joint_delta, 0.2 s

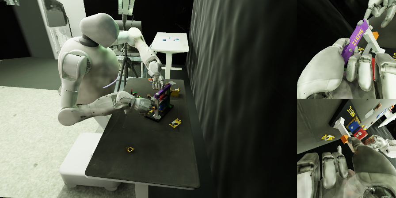R joints -2 -22 81 121 -133 19 -29, 418 -138 135, 36 52 -77, -84 55 -2, 36, tips -54 -73 197, -51 -116 196, -28 -80 96, -7 -84 89, 10 -90 78. L joints 102 -34 -33 86 49 -5 -20, 489 -10 202, 9 -100 -2, -3 1 -100, 24, tips -43 77 194, -42 110 194, -25 77 97, -6 79 93, 13 85 83. Camera 473 -1095 816, -6 84 -53, 100 7 0

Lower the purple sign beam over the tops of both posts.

R500500500500500500500502t500500500i500501500r500500500 L501506493495505506505476i500500500l500500500
